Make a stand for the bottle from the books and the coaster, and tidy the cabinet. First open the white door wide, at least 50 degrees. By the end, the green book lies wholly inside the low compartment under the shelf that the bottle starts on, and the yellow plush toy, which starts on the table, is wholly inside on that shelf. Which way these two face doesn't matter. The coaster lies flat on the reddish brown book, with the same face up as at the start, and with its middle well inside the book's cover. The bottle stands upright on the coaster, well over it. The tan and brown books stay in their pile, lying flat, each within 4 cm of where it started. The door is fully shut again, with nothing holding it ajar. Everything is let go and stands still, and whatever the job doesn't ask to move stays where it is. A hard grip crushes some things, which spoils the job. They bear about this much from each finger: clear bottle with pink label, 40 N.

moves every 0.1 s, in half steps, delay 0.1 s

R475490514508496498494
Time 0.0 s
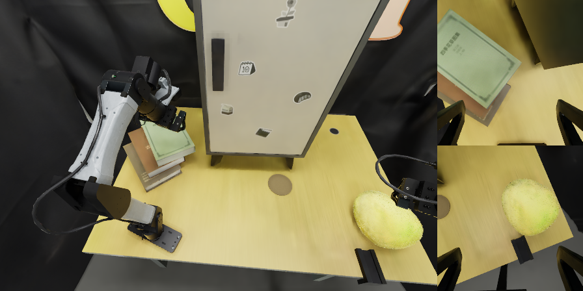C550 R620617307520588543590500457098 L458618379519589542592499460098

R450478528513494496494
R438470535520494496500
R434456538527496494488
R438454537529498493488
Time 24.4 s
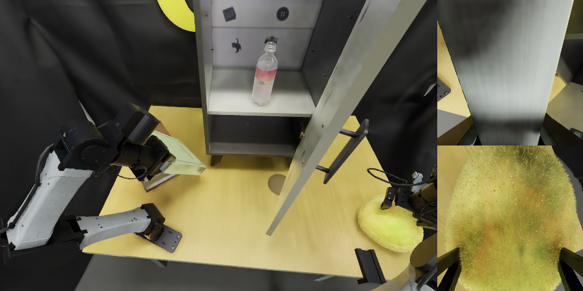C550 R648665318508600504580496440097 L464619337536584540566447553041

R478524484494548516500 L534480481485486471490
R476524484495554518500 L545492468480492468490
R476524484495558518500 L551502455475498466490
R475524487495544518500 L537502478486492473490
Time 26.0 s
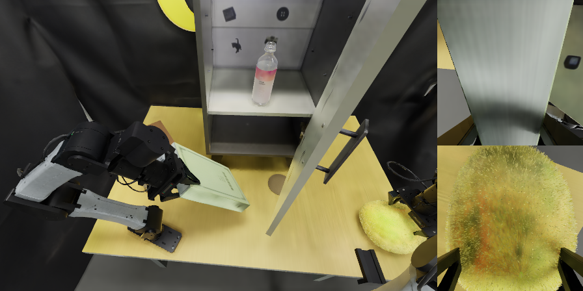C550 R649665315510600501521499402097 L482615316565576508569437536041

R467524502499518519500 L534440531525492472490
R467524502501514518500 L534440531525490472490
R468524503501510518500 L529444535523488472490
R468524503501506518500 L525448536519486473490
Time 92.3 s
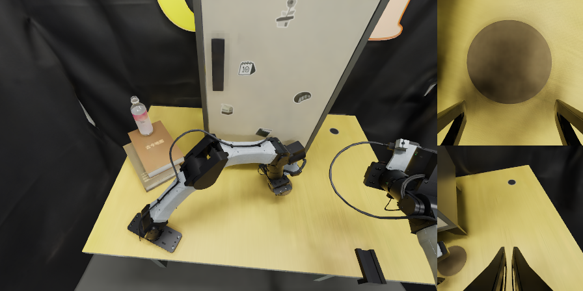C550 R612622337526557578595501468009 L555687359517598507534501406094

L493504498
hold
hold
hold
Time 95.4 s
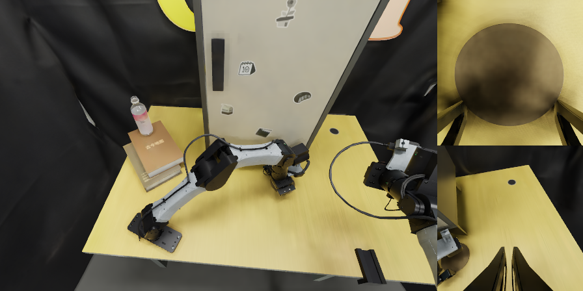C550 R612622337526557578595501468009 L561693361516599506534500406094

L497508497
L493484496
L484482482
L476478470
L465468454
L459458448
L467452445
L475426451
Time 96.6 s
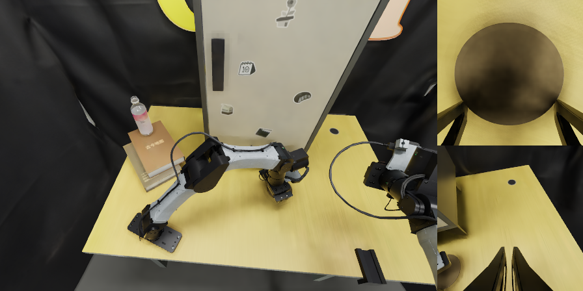C550 R612622337526557578595501468009 L554686351514599505534500406093

L489466491
L491468492
L491466492
L496466493
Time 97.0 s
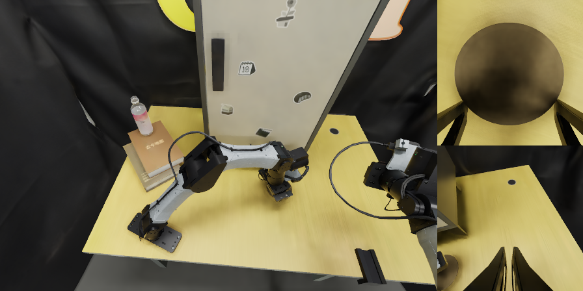C550 R612622337526557578595501468009 L553685351514599505535500406093

L499470496
L501484498
hold
L499506502
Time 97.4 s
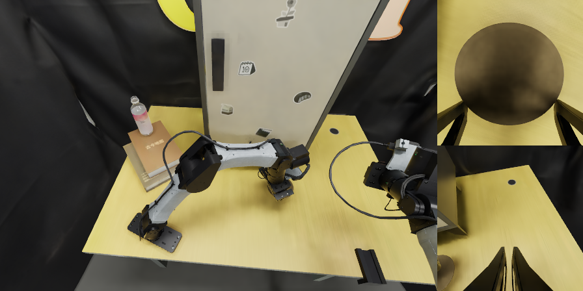C550 R612622337526557578595501468009 L553680350516598506535500406093

L499506502
L500506500
L500506500
L500506500
L500506500
L500506500
L500506500
L500506500
L500506500
L500506500
L500506500
L500504500
L500504500
L500504500
L472498496499494502500
L442490494499488502500
L427478493498484501500
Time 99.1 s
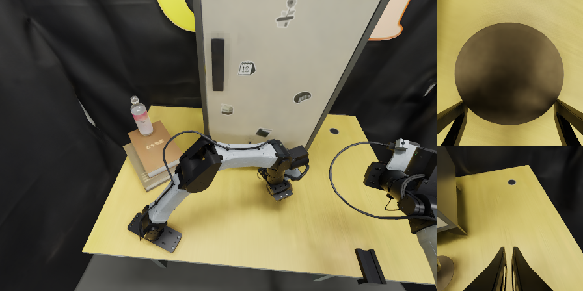C550 R612622337526557578595501468009 L550682349513599506536501407093

L430446498502480491500
L442428507506478484500
L435432513506474484500
L455452516504480486500
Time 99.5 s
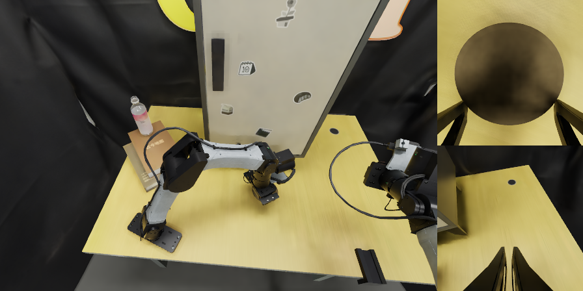C550 R612622337526557578595501468009 L536680346509599505543500409093

L450462513503480489500
L443466511503480491500
L425462508503476491500
L449458511505480488500
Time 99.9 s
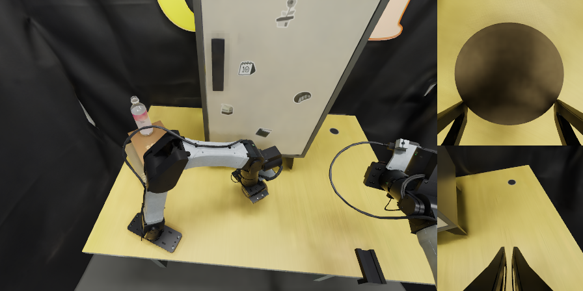C550 R612622337526557578595501468009 L528678346510599505549500413093

L450458513505480488500
L443464511505480490500
L419468508502476493500
L442468509504482493500
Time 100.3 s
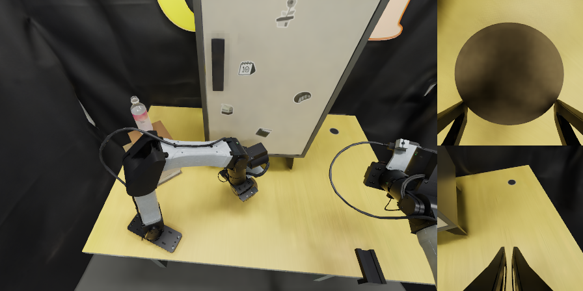C550 R612622337526557578595501468009 L515674346511599507558499419093

L442466507504480493500
L433470506503480495500
L411474504503476495500
L432474504503480495500
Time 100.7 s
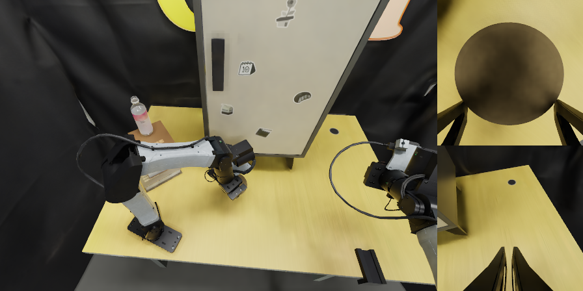C550 R612622337526557578595501468009 L505670346513599509565498424093

L434474501503480495500
L429478500503480497500
L408480500502476499500
L429478500502480499500
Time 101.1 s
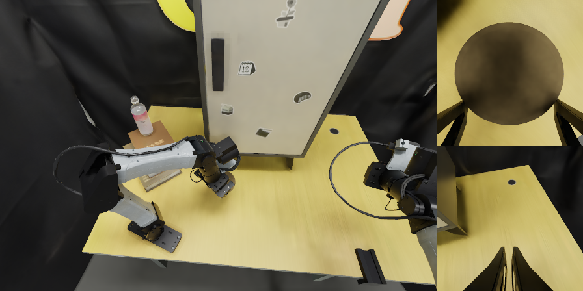C550 R612622337526557578595501468009 L494668346514598511572498431093

L430478504502478499500
L424482504502476501500
L406482505502472501500
L427482501502480501500
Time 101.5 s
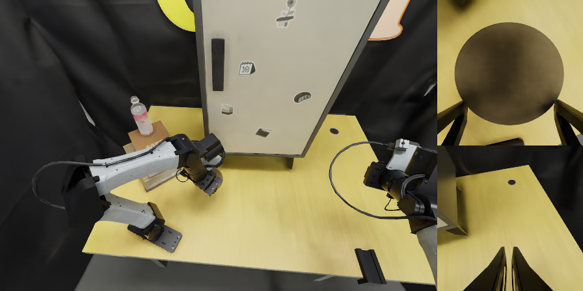C550 R612622337526557578595501468009 L483665347514598514580498440093

L430482511502478501500
L429486519501476504500
L416486527501472504500
L419482535501472504500
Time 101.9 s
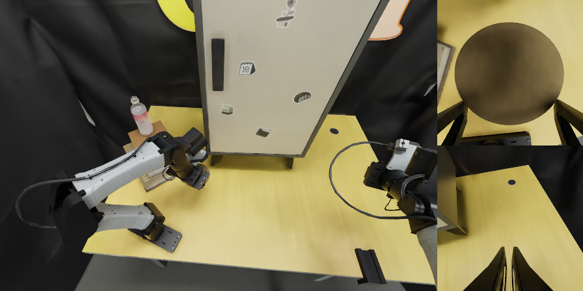C550 R612622337526557578595501468009 L472662350511598517589498454093

L423482542501474504500
L433480547501476504500
L439478556501478502500
L444476563502480499500
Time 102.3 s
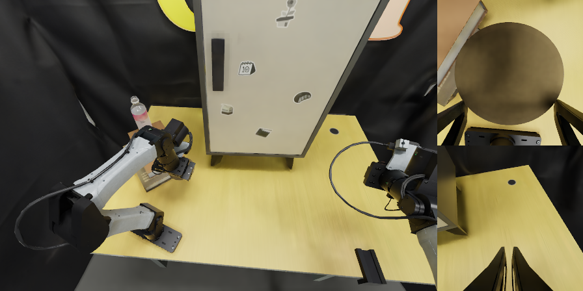C550 R612622337526557578595501468009 L459662357504598517596501472093

L443478567502478499500
L464480548506488498500
L466484552506488498500
L460488560508486498500
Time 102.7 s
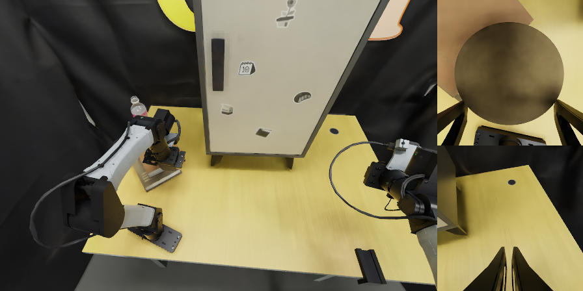C550 R612622337526557578595501468009 L450661364500599515599502485093

L445490575508478498500
L462490561510484497500
L462492561510486497500
L457494567510484497500
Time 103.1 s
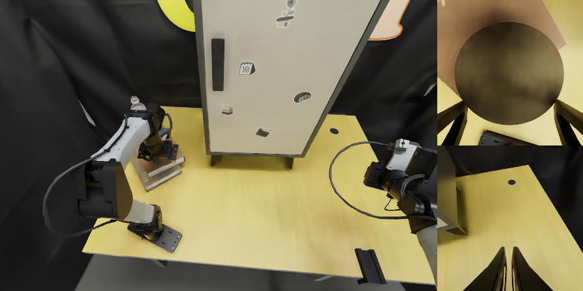C550 R612622337526557578595501468009 L442662372498599513600502496093

L444498577508478498500
L460494562510484497500
L470514553510490497500
L474534545511492497500
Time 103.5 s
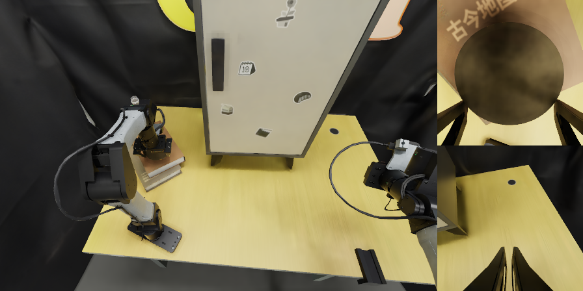C550 R612622337526557578595501468009 L434665380497599512600502507093

L480532537510494497500
L487538527508496498500
L498534520508500498500
L499524517508500498500
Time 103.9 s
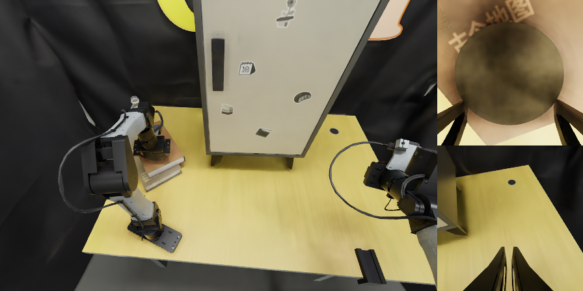C550 R612622337526557578595501468009 L432670383497599512599502510093

L498514513508500498500
L498506513506500498500
L498506513506500498500
L498506513506500498514
L498506513506500498506
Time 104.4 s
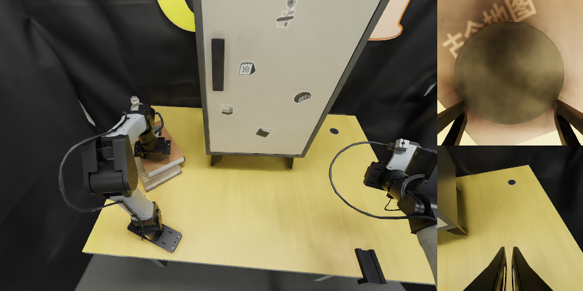C550 R612622337526557578595501468009 L432672383497599513599502510094

L498504513506500498500
L502504512
L502504512
L501504510
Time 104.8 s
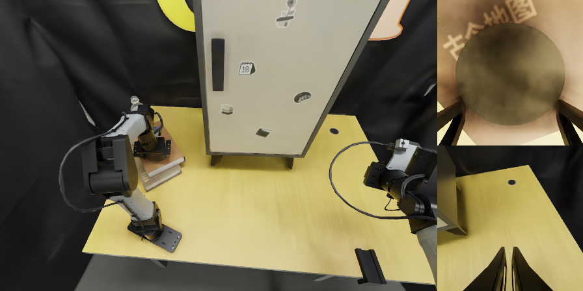C550 R612622337526557578595501468009 L431673383498599514599501510098

L501500504
L501496498
L502476491
L502456487
L503416482
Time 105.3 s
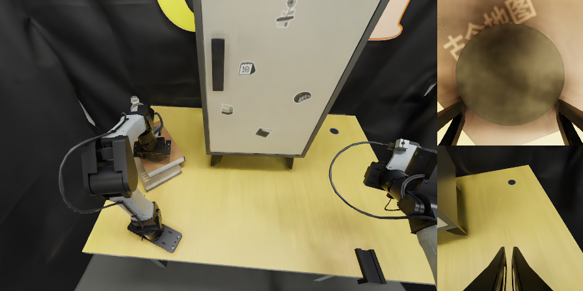C550 R612622337526557578595501468009 L432673384498599515599501510098

L503376482
L502390487
L504430480
L505474467493500498500
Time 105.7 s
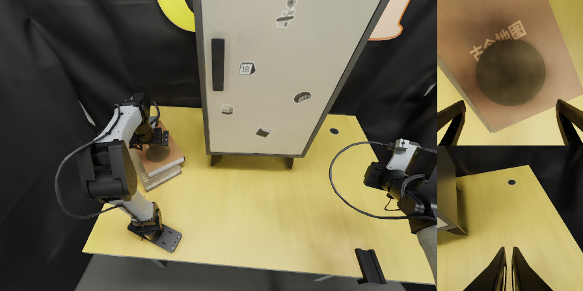C550 R612622337526557578595501468009 L431659385497598519599501510098

L503486470491500498500
L504484478
L503484482
L503484489
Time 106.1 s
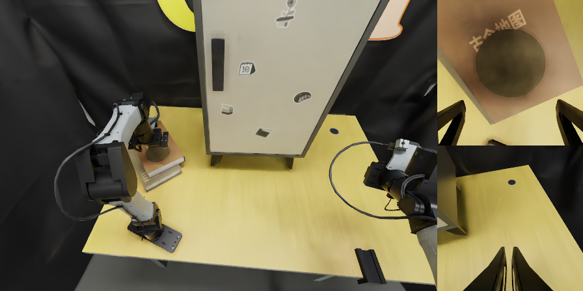C550 R612622337526557578595501468009 L432659382498599515599501510098

L501482496
L500486500
L501490504
hold
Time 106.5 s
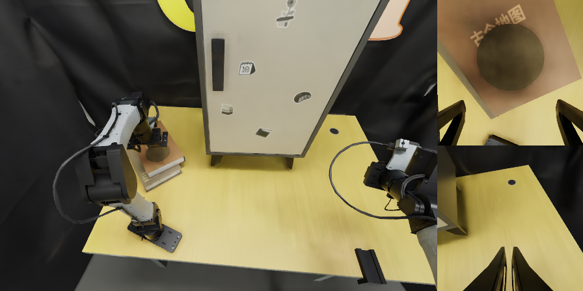C550 R612622337526557578595501468009 L432657381498599515599501510098

hold
hold
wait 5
L494486514514494504492
L486470529526490509492
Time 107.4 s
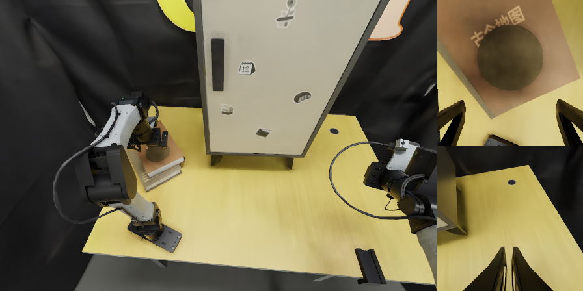C550 R612622337526557578595501468009 L432657381498599516599501510096

L479454542538484514486
L475442547544482516490
L469438551549480517485
L470438553549480519489
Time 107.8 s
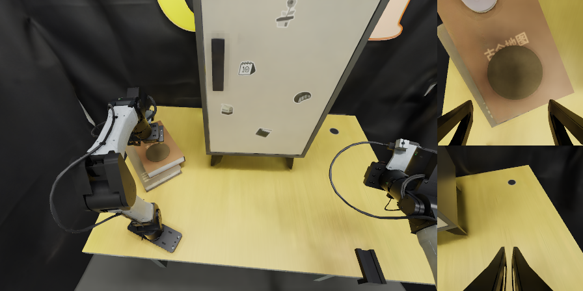C550 R612622337526557578595501468009 L430650386492595531598502517079

L470440555549480519484
L470442555549478519489
L468444553549478517494
L468440553549476517500
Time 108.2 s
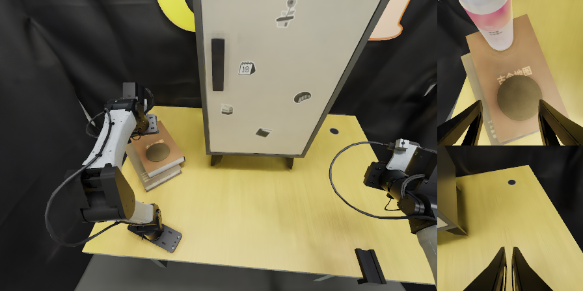C550 R612622337526557578595501468009 L426641392482584551596504526061

L466436554551476518500
L469432555551476518500
L468430553553476517500
L466426554555476517500
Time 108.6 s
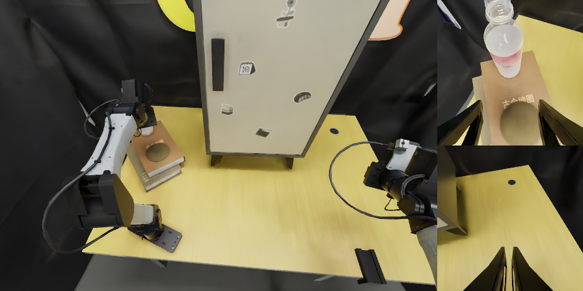C550 R612622337526557578595501468009 L423633399471570565593504536060

L467424552556476519500
L467418550556474519500
L475434537544480514500
L480454523532486509500
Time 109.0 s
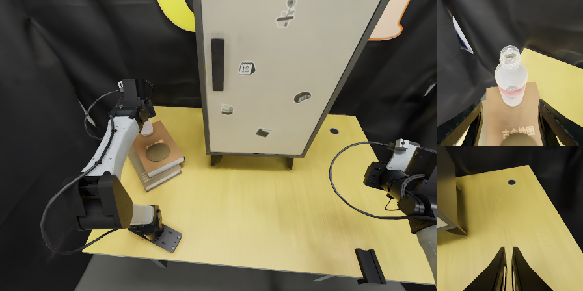C550 R612622337526557578595501468009 L420624406460552576589502545060

L484476511518490505500
L491488505512494505500
L492492502509494503500
L492494502507494504500
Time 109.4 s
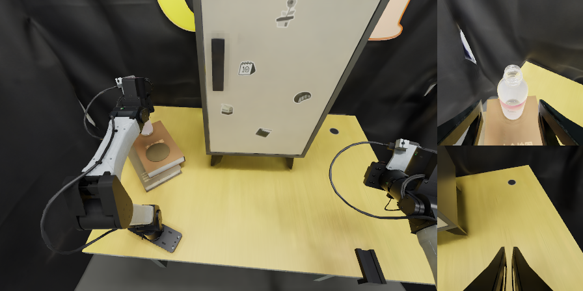C550 R612622337526557578595501468009 L418620408457545578588500548060

L496494501507496502500
L498492501
L500494500
hold
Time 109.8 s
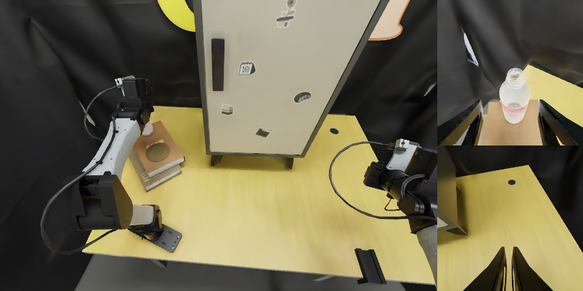C550 R612622337526557578595501468009 L417620408455542578587500550060

hold
L502504499
L502504499
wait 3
L495514525
L488526552
L480534566498500501495
